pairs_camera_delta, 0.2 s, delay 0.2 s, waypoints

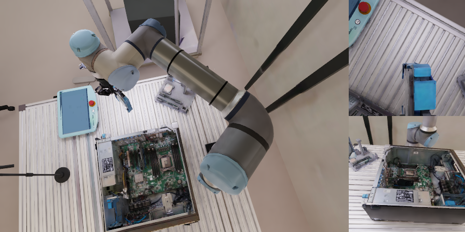R -239 -106 810, 0 30 96, 75 -64 19, 26. Camera 1114, 0 -29 -96

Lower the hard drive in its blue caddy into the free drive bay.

position x=-50 y=+127 z=-29 rotation rx=+1.2 ry=+3.3 rz=+8.1 grip=-26
